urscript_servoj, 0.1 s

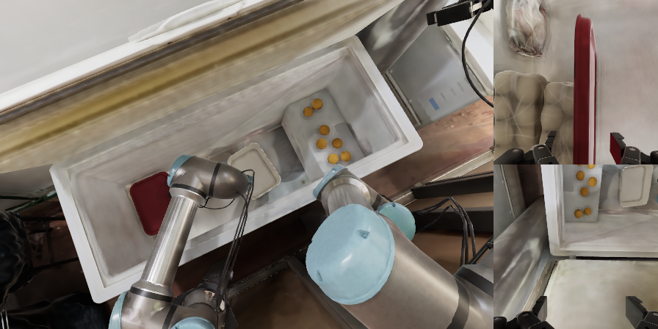R joints 24 -113 102 -92 -63 -62, 371 -537 1061, 50 -3 -87, 5 100 -1, 88. L joints 50 16 66 -97 -40 -77, 473 315 159, 6 98 -17, 2 17 99, 63. Camera 201 27 1551, 16 -9 -98, -48 -88 0
servoj([0.4240, -1.9793, 1.7813, -1.6109, -1.1042, -1.0894]) # right
rq_move(0) # right
servoj([0.8729, 0.2711, 1.1482, -1.6923, -0.6983, -1.3471]) # left
rq_move(72) # left

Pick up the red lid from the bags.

servoj([0.8745, 0.2716, 1.1528, -1.6959, -0.6969, -1.3469]) # left
rq_move(73) # left
